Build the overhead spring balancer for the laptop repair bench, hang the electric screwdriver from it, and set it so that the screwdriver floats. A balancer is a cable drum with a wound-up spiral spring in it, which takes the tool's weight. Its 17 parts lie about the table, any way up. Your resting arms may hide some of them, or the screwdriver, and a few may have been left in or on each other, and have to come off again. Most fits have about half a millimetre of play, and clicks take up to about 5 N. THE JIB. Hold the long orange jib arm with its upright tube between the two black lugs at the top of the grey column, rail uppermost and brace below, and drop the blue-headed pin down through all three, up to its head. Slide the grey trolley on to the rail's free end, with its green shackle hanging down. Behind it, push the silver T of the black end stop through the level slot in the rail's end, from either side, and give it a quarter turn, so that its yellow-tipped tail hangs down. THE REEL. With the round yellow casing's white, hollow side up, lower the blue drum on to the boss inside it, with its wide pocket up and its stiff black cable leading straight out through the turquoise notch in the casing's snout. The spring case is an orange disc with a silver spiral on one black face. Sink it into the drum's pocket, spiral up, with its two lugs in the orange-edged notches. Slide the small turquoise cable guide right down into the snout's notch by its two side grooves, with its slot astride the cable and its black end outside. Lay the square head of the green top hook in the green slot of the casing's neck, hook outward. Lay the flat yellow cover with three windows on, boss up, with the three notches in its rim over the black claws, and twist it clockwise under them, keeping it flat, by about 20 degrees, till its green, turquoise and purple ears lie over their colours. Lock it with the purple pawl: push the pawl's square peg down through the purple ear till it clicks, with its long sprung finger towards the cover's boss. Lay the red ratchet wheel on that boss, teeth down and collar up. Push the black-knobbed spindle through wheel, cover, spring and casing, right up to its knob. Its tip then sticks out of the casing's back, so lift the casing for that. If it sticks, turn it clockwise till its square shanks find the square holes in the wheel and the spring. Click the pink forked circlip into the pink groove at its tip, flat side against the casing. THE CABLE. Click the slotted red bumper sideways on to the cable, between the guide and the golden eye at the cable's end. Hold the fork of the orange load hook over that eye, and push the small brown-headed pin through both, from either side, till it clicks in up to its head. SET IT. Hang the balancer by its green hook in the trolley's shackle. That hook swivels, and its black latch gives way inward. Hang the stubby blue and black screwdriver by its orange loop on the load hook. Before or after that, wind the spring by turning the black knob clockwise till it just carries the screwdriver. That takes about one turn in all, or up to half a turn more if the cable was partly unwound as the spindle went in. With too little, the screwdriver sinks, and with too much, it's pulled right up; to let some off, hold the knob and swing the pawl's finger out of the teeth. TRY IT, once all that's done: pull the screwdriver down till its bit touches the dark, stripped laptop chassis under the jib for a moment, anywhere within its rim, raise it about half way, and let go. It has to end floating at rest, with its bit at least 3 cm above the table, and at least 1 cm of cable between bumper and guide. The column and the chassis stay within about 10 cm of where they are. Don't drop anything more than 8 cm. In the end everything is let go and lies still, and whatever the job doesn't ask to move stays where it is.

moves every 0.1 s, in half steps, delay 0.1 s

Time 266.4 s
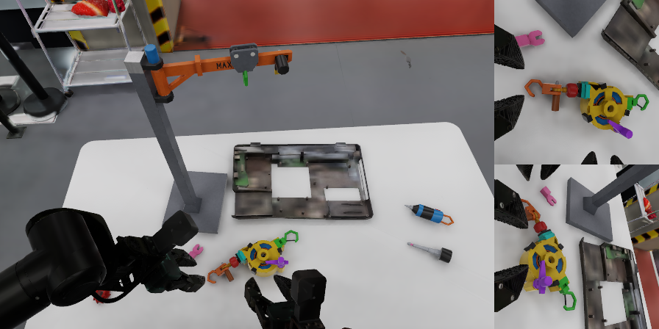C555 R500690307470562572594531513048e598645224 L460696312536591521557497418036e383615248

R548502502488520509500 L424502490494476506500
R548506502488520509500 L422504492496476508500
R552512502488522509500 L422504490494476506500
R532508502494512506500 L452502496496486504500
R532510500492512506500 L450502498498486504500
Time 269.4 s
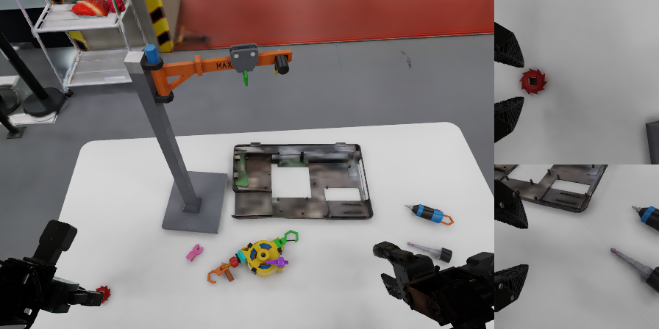C555 R565694316484586549522551417048e615629208 L400699301506598521596500473039e369593227

R552506506489518512500
R562510505481522517500
R552506506488516509500
R550502510490516510500
R560508507483522517500
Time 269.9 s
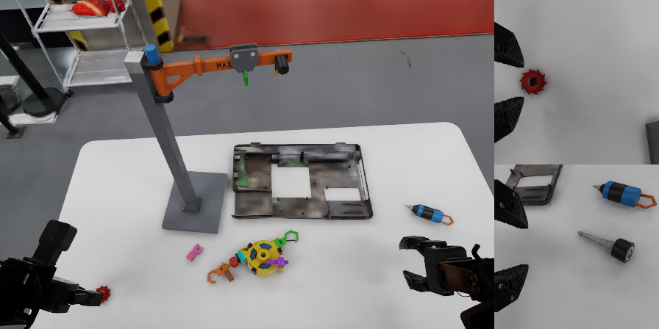C555 R578695317481589541503542409048e615628209 L400699301506598521596500473039e369593227

R552502510490518510500
R550502510488518509500
R560506507479522515500
R551500512488516509500
R549498514490516510500
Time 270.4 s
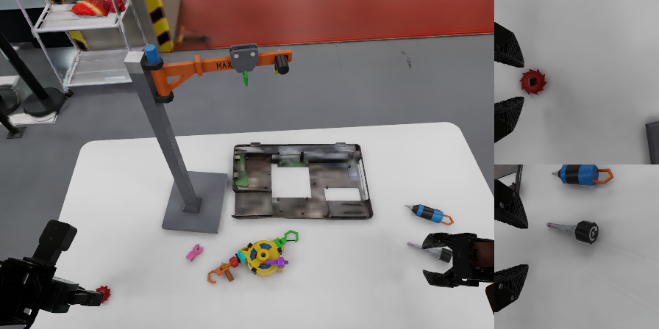C555 R591697319477592532483528406048e615629213 L400699301506598521596500473039e369593227

R558506507481520513500
R550502510488516507500
R539500512490514506500
R540504504486514507500
R542502508486514507500
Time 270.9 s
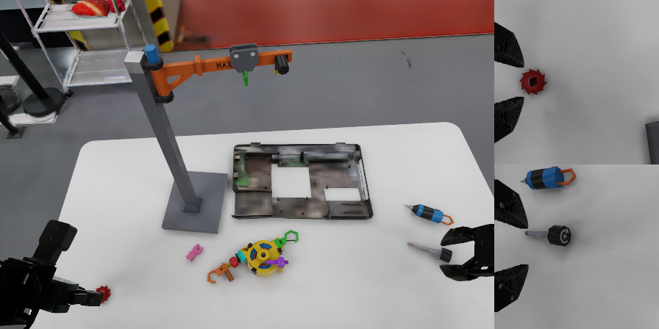C555 R601697320472593524468514406048e615629219 L400699301506598521596500473039e369593227

R536500508490512506500
R522498505496506502500
R518500501496504502500
R518504499492506504500
R520502501492506502500
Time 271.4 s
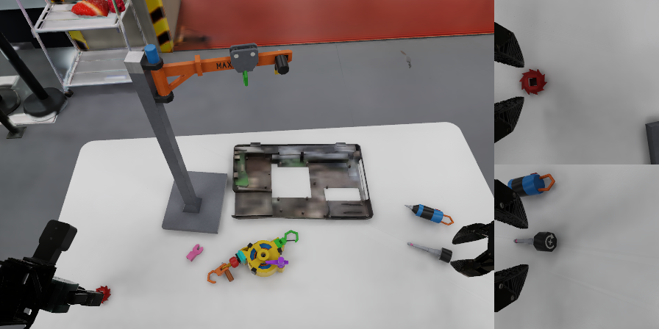C555 R607698322470593519461506408048e615628224 L400699301506598521596500473039e369593227

R518500503494506502500
R520500503496506502500
R520502501494506502500
R514502499494504502500
R508500500
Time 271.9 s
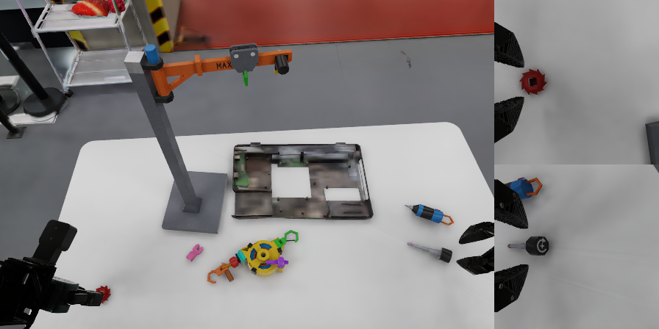C555 R611698322469594516456500410048e615628228 L400699301506598521596500473039e369593227

R506502498
R504502496
R504502496
R504502498
R504502498
hold
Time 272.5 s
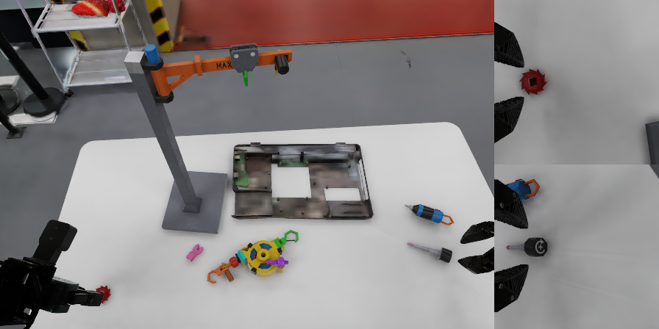C555 R612698322469594515456500410048e615628229 L400699301506598521596500473039e369593227

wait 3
R494518504 L502516506500494500500
R488532505 L504528510500490500500
R488528503 L508526502500492498500
R492520504 L504524498
R494520506 L502524498498496500500
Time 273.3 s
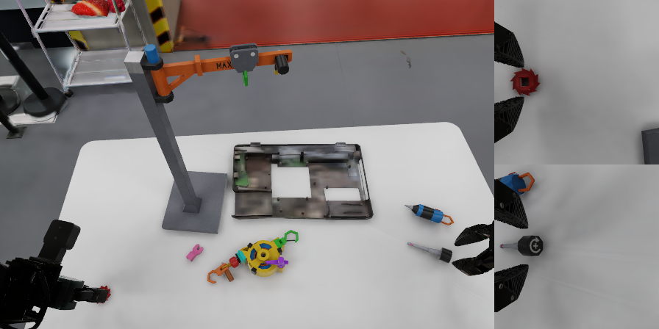C555 R610702323468594515456499410048e614629230 L401702303505597523597500478039e370596228

R492522504 L504522500498494500500
R492518504 L504518500
R494514506 L502518498498496500500
R496512504 L500514498
R496512504 L502514496
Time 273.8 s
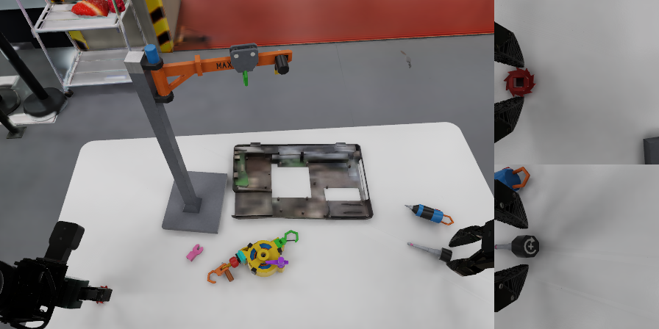C555 R609706324468594515456499410048e612631231 L401706304504597523598501481039e371599229

R496514504 L502516498
R496512504 L502514496
R498506502500502498460 L502508496498498498461
R498502502500502498460 L500506496498498500461
R496502500502500500461 L500504496500500500470
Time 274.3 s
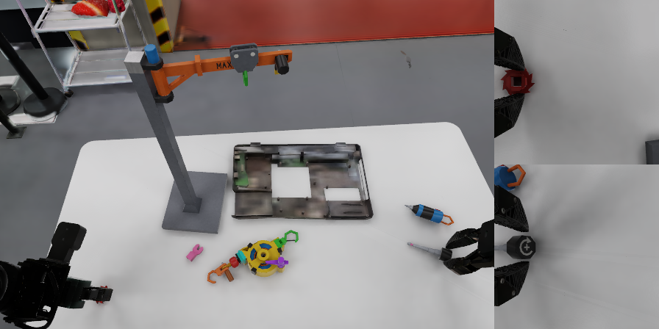C555 R609708324469594515455499411035e611631232 L401708304504597522598500482027e371601230

R498502500502500500471 L502504496500500500477
R498502500500500500471 L500504494498500500477
R498502500500500500471 L500504494498500500477
L500504494
L500504496
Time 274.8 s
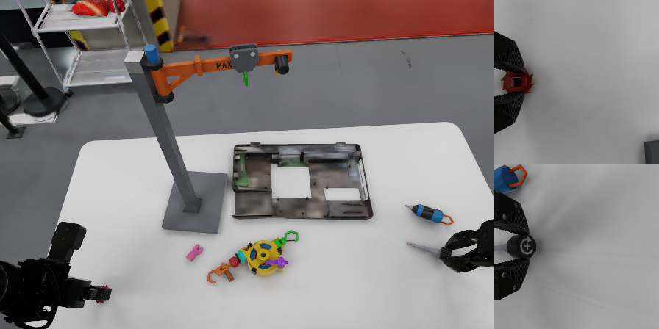C555 R608708324469594516455500411030e611631231 L401708304504597523598500482024e371600230

L500504496
L500504496
L500504496
L500504496
L500504496
L500504496
L500504496
L500504496
L500504496
L500504496
L500504496
R500482498 L500482496
R500462498 L500462496
R504438502 L512442509502504500490
R506426506 L525434519504506500490
R502436504504496498490 L549452524504512500490
R498452504506494498490 L563470527502516500490
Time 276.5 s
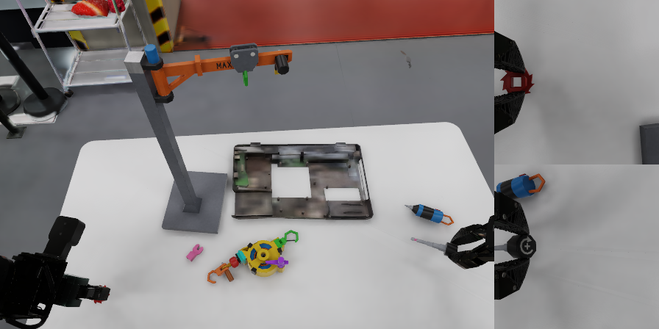C555 R608698324469594515455500411030e614629230 L405699303504598520598500479024e371598230

R494462500504494498490 L577478526502518498490
R498474500e516480495 L547482524504510498490
R494482500508492496490e517482485 L545486522504510498490
R488488497512486493490 L557486521502514500490
R480490495512484493490 L577484524500518498490
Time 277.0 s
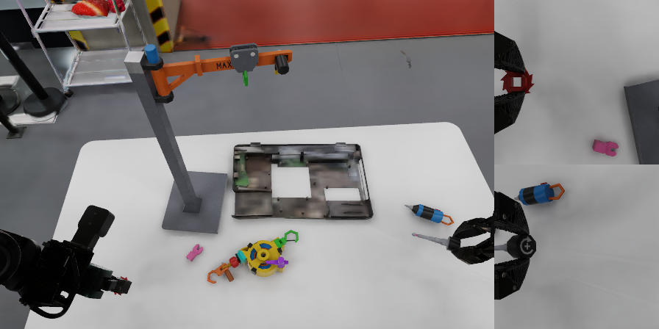C555 R605691324470594519461506408030e617626227 L419696306507598519594500466024e374605237

R488490495508490494490 L553486521502512500490
R490490498510488492490 L551486522504512500490
R486488499512484491490 L561488521502516500490
R480490495512484491490 L575486524502518498490
R488492497510488492490 L551486518502512498490
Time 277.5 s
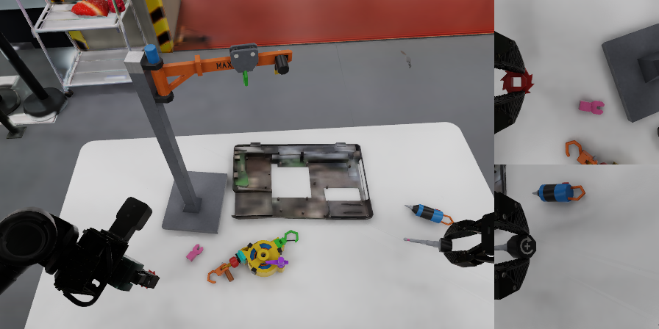C555 R600690323473593525474518405030e618626221 L435694310509598518588500453024e381613247

R488492495510488492490 L551486518502512498490e520496537
R486490499512486491490 L559486521502514500490e526494547
R480490497512482491490 L573484523502516500490
R486492497508488492490 L549488518502512500490
R488492497508488492490 L551488518502512498490
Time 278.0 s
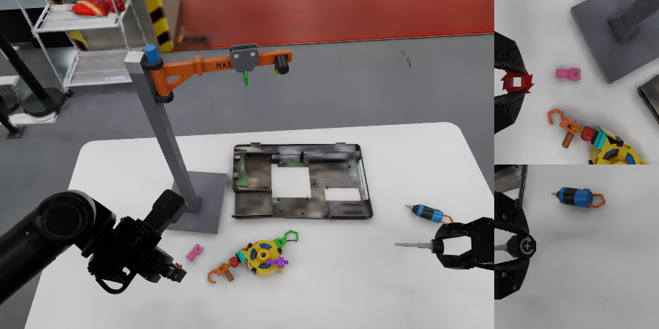C555 R595689322476592531487528405030e618625216 L450692313512598517582500442024e389614258

R484488499512484491490 L559486521502514500490e532486546
R480488497513482489490 L573484523502518498490e540480554
R486492497508488490490 L549486520502512500490
R486492497508488490490 L547488520504512500490
R482490499513486489490 L561488519502516500490
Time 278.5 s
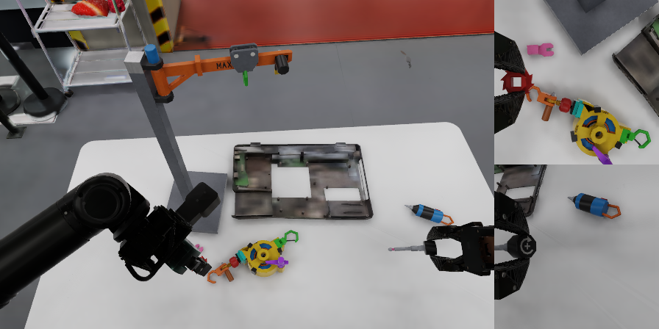C555 R591687321479591536501537407030e619623213 L464690316514598515574499433024e397613268

R478490497513484489490 L573484521502518498490e546474548
R484492495508488492490 L551486518502510498490e526466537
R486490497508488490490 L543486524504510502490
R482490499511484488490 L559488521504516500490
R476490499511482486490 L575484522504518498490
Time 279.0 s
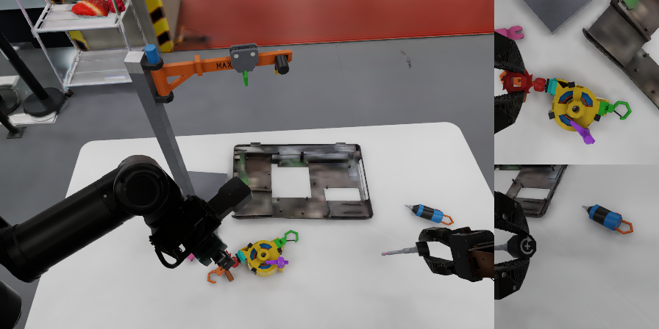C555 R586686321481589542516545412030e620622210 L479689319517598513564499424024e407609277

R484494497506488490490 L549486518502512498490e535464530
R480490497508486490490 L551490518502512498490e535458530
R476488499513482487490 L555496527506514502490
R472490497513480487490 L565496521504516500490
R468490492513478483490 L545520516502510498490
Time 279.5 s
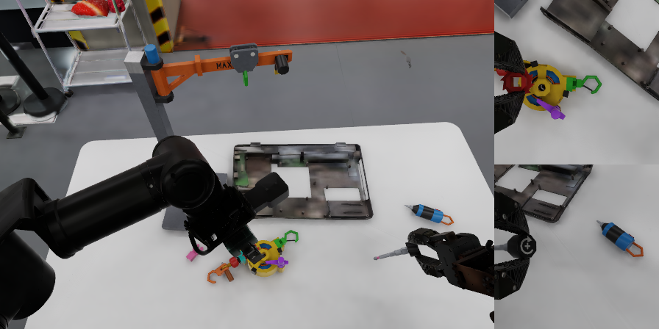C555 R580684320484586548533551420030e621620208 L495688322519597511553499415024e419604284

R462488492515474479490e502494494 L527542515504506500490e524494509
R454488492517472479490e502496496 L512532505e512488507
R454486494517472481490 L500506504
R452486492515472479490 L500492510
R454486494517472477490 L502494508
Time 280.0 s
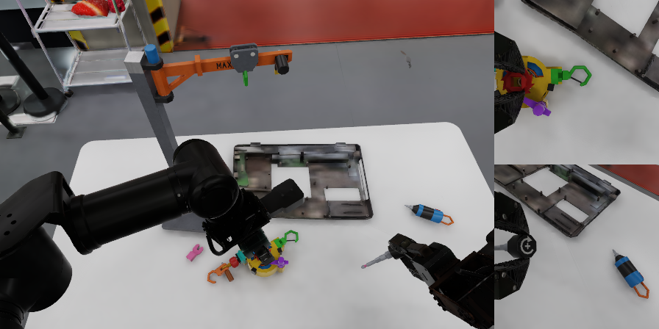C555 R570682318487581557559553438030e622618208 L499694323519597511549500413024e425603286

R450484494517470479490 L502494506
R450484494517472479490 L502494506e496480504
R450482496517472479490 L502496506e498478504
R446482493517470481490 L496498504
R448480496517472481490
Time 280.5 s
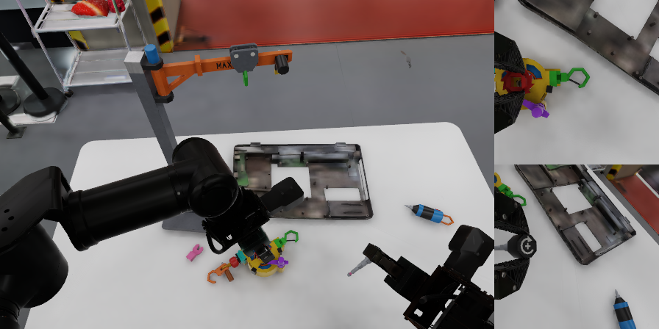C555 R557679316486575565581546464030e623617210 L500693324520597512550501413024e425601287

R448482496517472481490
R446480497519470481490
R444478497519470481490
R442478495519472483490
R442476495519472485490
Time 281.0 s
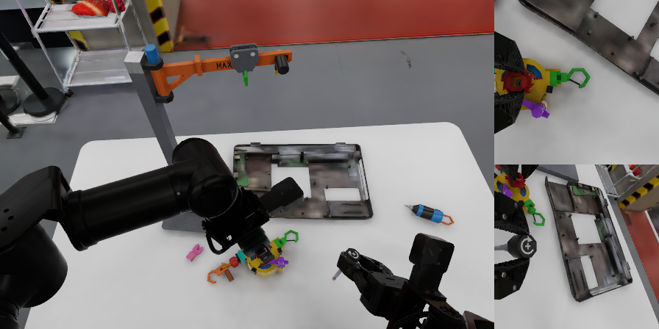C555 R543676314481567572594534494030e622619213 L499693324520597512550501413024e425601287

R442478495521470485490 Le500486502
R442478497521470485490 Le500486504
R440480493521472485490
R442476495521474487490
R464484498512484495490
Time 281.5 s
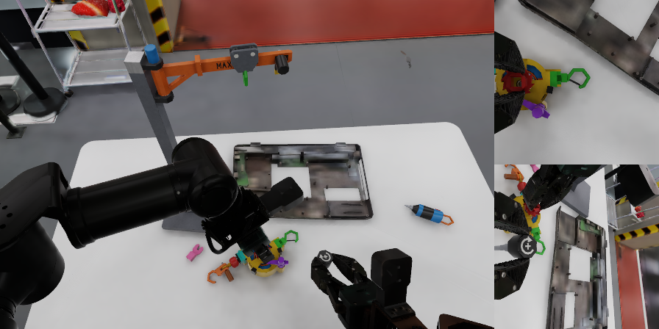C555 R528672311470558576595518524030e619623215 L499693324520597512550501413024e425599287

R472484501512486495490
R470486501514484493490
R468486498512486495490
R476488501510490494490
R486490501506494496490
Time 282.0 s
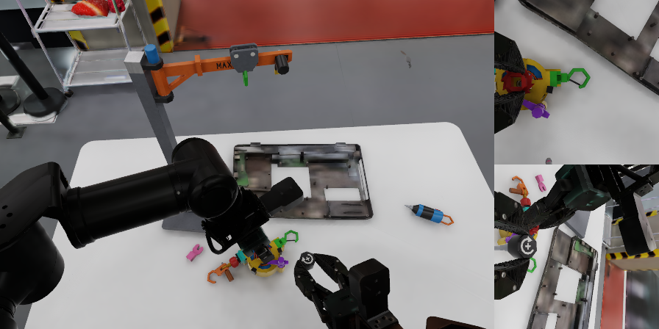C555 R520670310462552577592510538030e618626217 L499693324520597512550501413024e425599287

R490490502506494498490
R488490503508494496490
R488492501506494496490
R486490501506494498490
R488488503508494496490
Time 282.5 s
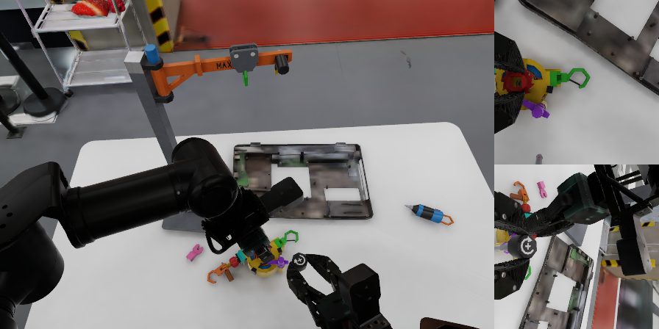C555 R516669309459549577590506544030e617627218 L499693324520597512550501413024e425599287

R488492501506494496490
R494492502
R500492504
R502494504
R502494504
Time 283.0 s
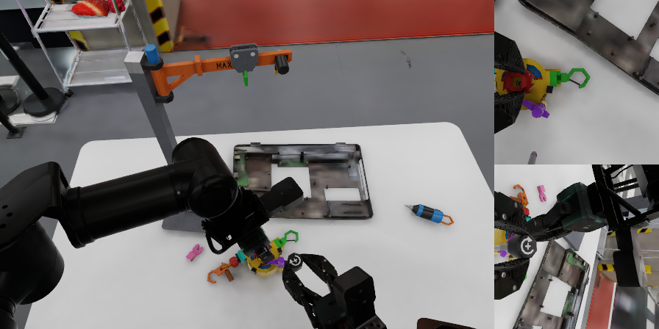C555 R514668309457548577588504547030e616627218 L499693324520597512550501413024e425599287

R502494504
R502494504
R502496504
R502498502
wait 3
L502504502500498498490
L504508504500498496490
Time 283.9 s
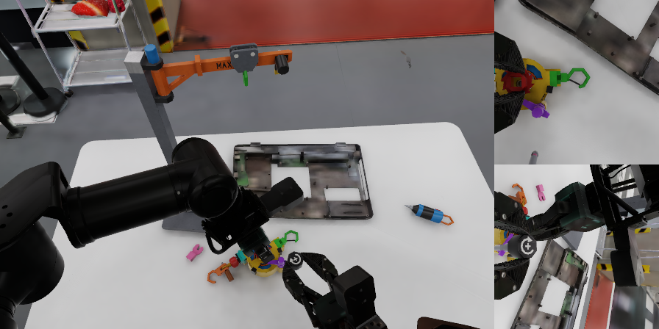C555 R514668310457548577588503547030e617627219 L500693324520597512550501413024e425599287

L500514500
L496514500
L496512496
L498508496
L498506496
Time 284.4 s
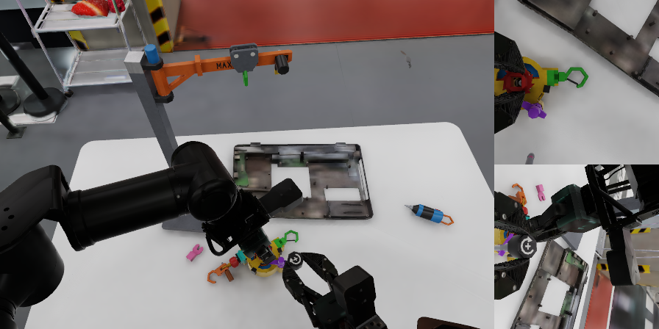C555 R514667310457548577588503547030e617627219 L500695324521597512550500414024e424600287

L498504496
L498504496
L498506498
L498504498
L496504500
L496504500
L496504500
hold
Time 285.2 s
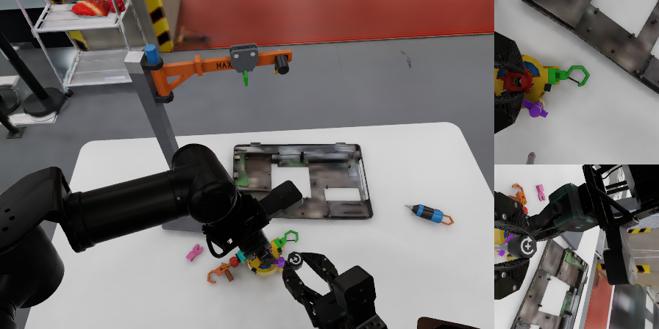C555 R514667310457548577588503547030e617627219 L500696323521597512550500414024e424600287

hold
hold
L500500500500500500514
L500500500500500500511
L500500500500500500509
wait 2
